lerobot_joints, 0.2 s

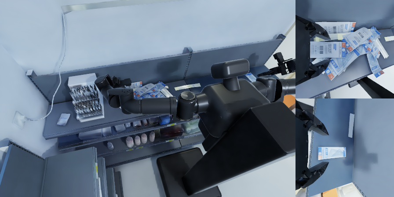R joints 120 -69 -102 -90 -77 34 29, 325 -678 102, 49 3 -87, 4 -100 0, 103. L joints 96 105 78 -56 19 -38 -67, 421 506 43, 9 -35 -93, -97 18 -16, 86. Camera -367 512 1027, 59 -14 -80, -23 -97 0
{"right_j1.pos": 120.0, "right_j2.pos": -69.2, "right_j3.pos": -102.0, "right_j4.pos": -90.4, "right_j5.pos": -77.4, "right_j6.pos": 33.6, "right_j7.pos": 28.8, "right_grip.pos": 100, "left_j1.pos": 96.4, "left_j2.pos": 104.7, "left_j3.pos": 77.5, "left_j4.pos": -56.5, "left_j5.pos": 19.5, "left_j6.pos": -38.3, "left_j7.pos": -67.2, "left_grip.pos": 83}

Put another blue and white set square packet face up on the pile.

{"right_j1.pos": 120.0, "right_j2.pos": -69.2, "right_j3.pos": -102.0, "right_j4.pos": -90.4, "right_j5.pos": -77.4, "right_j6.pos": 33.6, "right_j7.pos": 28.8, "right_grip.pos": 100, "left_j1.pos": 98.0, "left_j2.pos": 106.5, "left_j3.pos": 77.0, "left_j4.pos": -54.1, "left_j5.pos": 19.5, "left_j6.pos": -39.5, "left_j7.pos": -65.6, "left_grip.pos": 83}
